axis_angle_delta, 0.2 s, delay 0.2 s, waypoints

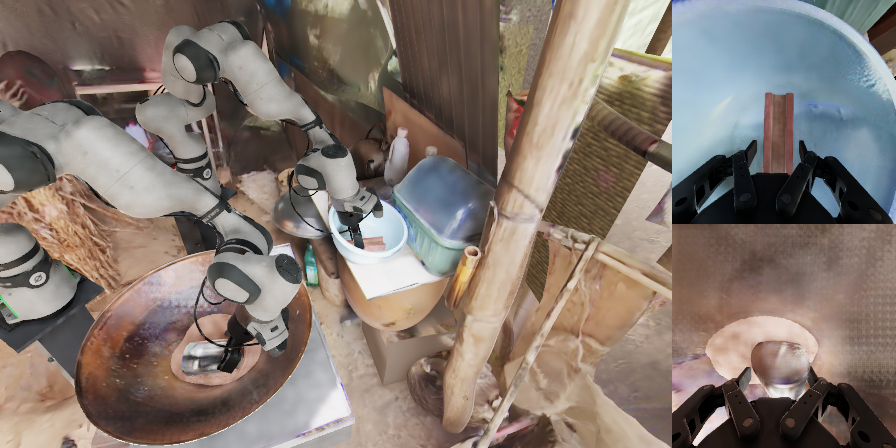R 513 -164 102, -46 -26 -85, 51 -86 -2, 89. L 648 320 136, 18 14 -97, 63 -78 0, 71. Camera 993 -462 907, -37 68 -63, 88 48 0

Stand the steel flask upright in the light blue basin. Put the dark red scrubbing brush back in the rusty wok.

right position: 0.8 -0.2 -1.1; rotation: -0.56 -0.58 -0.59 1.2
left position: 0.0 -0.1 0.1; rotation: 0.98 -0.09 -0.18 0.7; gripper: 7.2
